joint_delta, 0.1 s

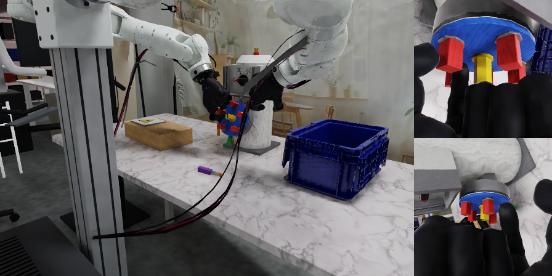R joints -19 -24 -2 -90 -116 -9 -52, 481 -203 207, 57 4 -82, 5 -100 -1, 28, tips -17 -138 197, -5 -168 191, -30 -138 94, -13 -136 83, 2 -128 80. L joints 7 -64 14 -84 113 -39 27, 498 10 160, 65 30 -70, -14 -86 -49, 25, tips -32 150 185, -21 172 181, -29 139 86, -18 136 76, 1 130 70. Camera -291 -662 371, 70 65 -29, 68 -73 0

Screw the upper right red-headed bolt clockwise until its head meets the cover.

R498499499498501502502502t501500500i500501500 L502531491435480481459504t501500500
